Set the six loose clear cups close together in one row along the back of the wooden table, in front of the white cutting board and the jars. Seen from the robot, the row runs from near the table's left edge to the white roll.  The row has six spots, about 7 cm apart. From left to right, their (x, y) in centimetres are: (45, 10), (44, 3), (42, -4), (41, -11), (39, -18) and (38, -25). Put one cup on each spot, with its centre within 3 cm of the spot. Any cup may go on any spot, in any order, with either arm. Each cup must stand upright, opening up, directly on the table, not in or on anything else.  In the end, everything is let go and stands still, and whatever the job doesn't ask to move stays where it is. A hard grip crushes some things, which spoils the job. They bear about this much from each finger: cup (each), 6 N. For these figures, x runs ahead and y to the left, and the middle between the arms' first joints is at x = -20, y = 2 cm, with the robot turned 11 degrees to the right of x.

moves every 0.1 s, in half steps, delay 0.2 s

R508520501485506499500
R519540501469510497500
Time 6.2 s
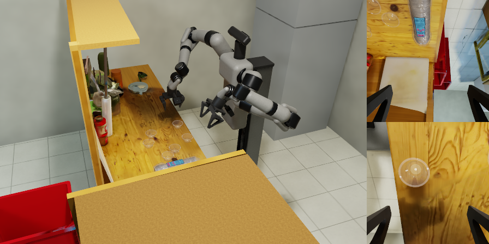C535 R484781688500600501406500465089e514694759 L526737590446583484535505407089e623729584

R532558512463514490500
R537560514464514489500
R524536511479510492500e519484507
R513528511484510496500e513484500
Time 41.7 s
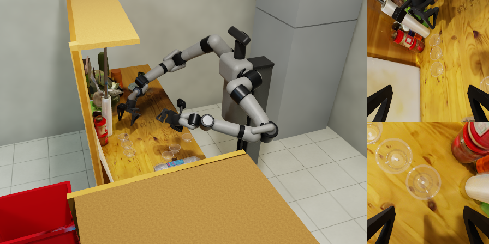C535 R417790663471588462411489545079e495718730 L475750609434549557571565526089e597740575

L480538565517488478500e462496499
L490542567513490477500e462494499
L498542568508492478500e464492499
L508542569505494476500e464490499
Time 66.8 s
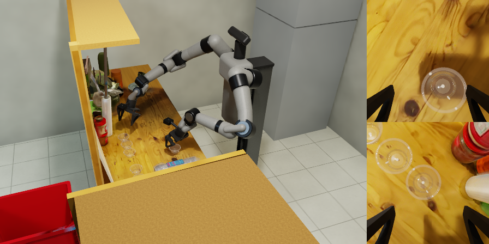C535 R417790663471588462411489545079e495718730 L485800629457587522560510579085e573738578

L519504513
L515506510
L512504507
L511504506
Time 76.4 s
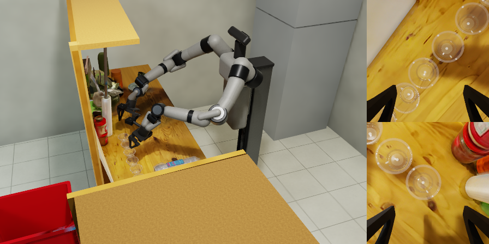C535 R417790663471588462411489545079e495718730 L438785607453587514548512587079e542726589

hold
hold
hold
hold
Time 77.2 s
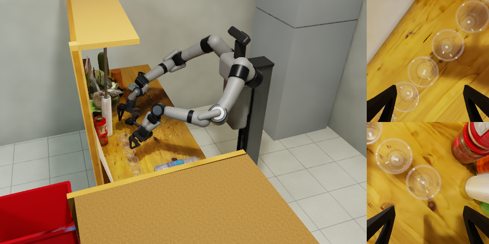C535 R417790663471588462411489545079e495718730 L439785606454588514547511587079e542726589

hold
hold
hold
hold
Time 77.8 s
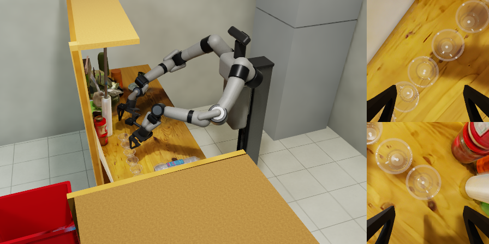C535 R417790663471588462411489545079e495718730 L439785606454588514547511587079e542726589

done
